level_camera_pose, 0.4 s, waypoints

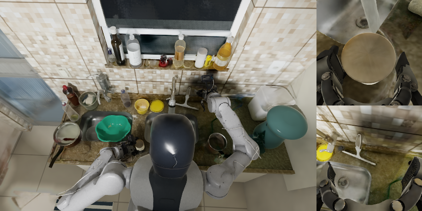R 289 951 688, -10 57 81, 99 -1 12, 121. L -126 1248 421, 82 37 43, 47 -1 -89, 90. Camera 1286, 0 86 51, 100 0 0
R572738422490557581599499512121 L469812355582537543547499411090

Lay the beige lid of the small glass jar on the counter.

L456798350580548537542501409092
